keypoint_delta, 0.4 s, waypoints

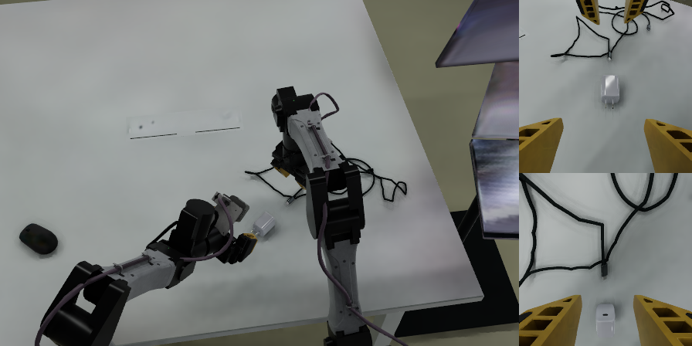R 84 1233 839, 5 100 1, 75 -3 -66, 43. L -51 1221 701, 54 57 62, 75 1 -66, 74. Camera 1326, 0 82 57, 100 0 0

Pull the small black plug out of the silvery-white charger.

R502488494501499511508500505 L496505500504501493497505498
